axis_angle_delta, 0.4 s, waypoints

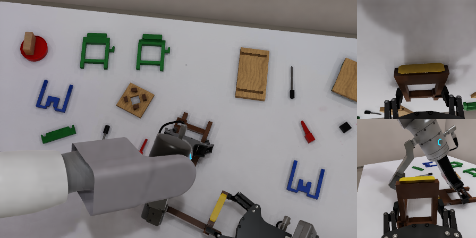R 337 -18 77, 29 96 0, 96 -29 0, 66. L 494 61 16, 49 -11 -87, 21 98 0, 66. Camera 188 36 993, 33 5 -94, 16 -99 0

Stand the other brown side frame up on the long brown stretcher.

right position: 0.0 0.0 0.0; rotation: -0.84 -0.50 0.20 0.1; gripper: 2.5
left position: -0.1 0.0 0.3; rotation: -0.59 0.29 0.76 0.1; gripper: 2.4
